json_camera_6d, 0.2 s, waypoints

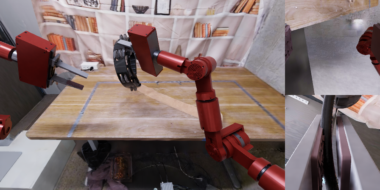R -79 -198 478, -73 -44 52, 26 53 81, 6. L -213 -49 432, 84 36 40, 54 -59 -60, 56. Base. Head 0 39. Camera 512, 0 -78 -63
{"right": {"position": [-0.079, -0.198, 0.478], "rotation": [0.635, -0.726, 0.266, 0.262, 0.526, 0.809], "gripper": 0.006}, "left": {"position": [-0.213, -0.049, 0.432], "rotation": [-0.020, -0.725, 0.688, 0.538, -0.588, -0.604], "gripper": 0.056}, "base": [0.000, 0.000, 0.000], "head": [0.000, 0.681]}

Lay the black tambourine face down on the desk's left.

{"right": {"position": [-0.079, -0.198, 0.478], "rotation": [0.635, -0.726, 0.266, 0.262, 0.526, 0.809], "gripper": 0.000}, "left": {"position": [-0.213, -0.049, 0.432], "rotation": [-0.021, -0.726, 0.688, 0.538, -0.588, -0.604], "gripper": 0.056}, "base": [0.006, 0.009, 0.015], "head": [0.000, 0.678]}
